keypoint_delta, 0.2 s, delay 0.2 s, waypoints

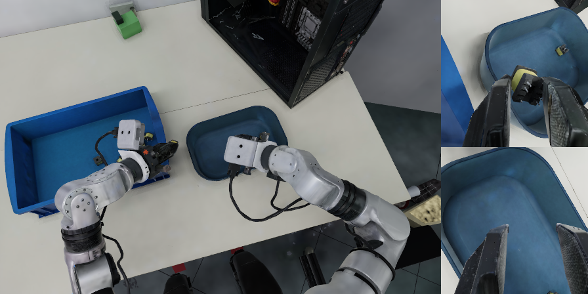R 31 631 249, -61 65 46, 22 -41 88, 29. L -108 616 243, 55 54 64, 81 -53 -24, 19. Camera 761, 0 93 37, 100 0 0

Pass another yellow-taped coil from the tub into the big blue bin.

R524528524576528544648551507 L449545547328544541352505514
